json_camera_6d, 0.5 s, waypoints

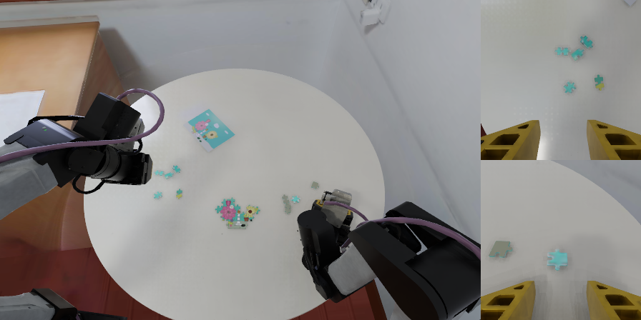R 233 119 746, 43 -49 76, 90 29 -33, 38. L -227 21 638, 2 13 99, 100 6 -3, 33. Camera 704, 0 -57 -82
{"right": {"position": [0.233, 0.119, 0.746], "rotation": [0.060, -0.823, -0.565, 0.901, 0.289, -0.325], "gripper": 0.038}, "left": {"position": [-0.227, 0.021, 0.638], "rotation": [0.067, -0.990, 0.126, 0.998, 0.063, -0.030], "gripper": 0.033}}

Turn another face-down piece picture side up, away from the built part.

{"right": {"position": [0.233, 0.124, 0.723], "rotation": [0.168, -0.929, -0.330, 0.905, 0.278, -0.322], "gripper": 0.038}, "left": {"position": [-0.227, 0.021, 0.637], "rotation": [0.067, -0.990, 0.126, 0.998, 0.063, -0.031], "gripper": 0.033}}
